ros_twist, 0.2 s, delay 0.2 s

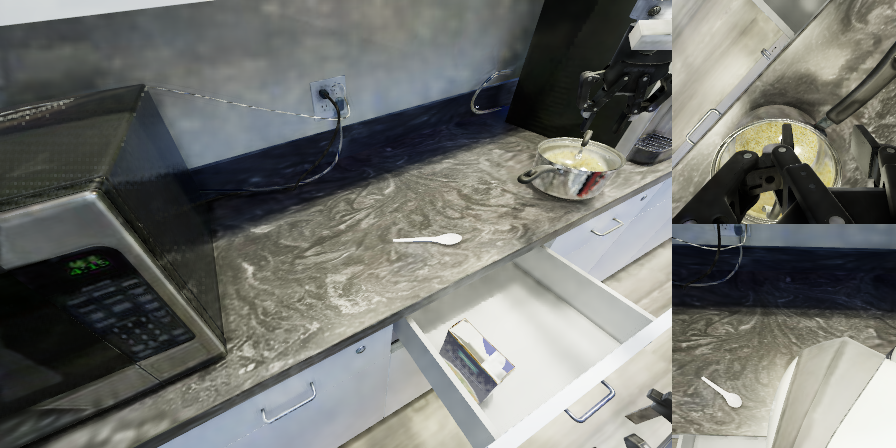R 560 -223 211, 2 1 -100, 75 66 2, 48. Camera 327 460 464, 69 -29 -66, -46 -88 -9

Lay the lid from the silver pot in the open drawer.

twist: {linear: {x: 0.031, y: -0.090, z: 0.031}, angular: {x: 0.01, y: -0.01, z: -0.18}}
gripper: {position: 0.048}
